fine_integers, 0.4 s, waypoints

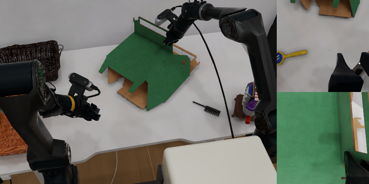R 525 -154 154, 35 21 -91, 63 -78 6, 3. L 222 197 176, 45 -45 -78, -69 -72 2, 35. Camera -399 157 989, 63 -12 -77, -19 -98 0
52545,-15422,15371,-28200,-10194,-6243,250,22191,19684,17597,25403,-10154,8928,3501

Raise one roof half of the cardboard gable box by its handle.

54761,-17237,14464,-26819,-11222,-5739,0,22598,19785,17985,25389,-10016,9172,3620
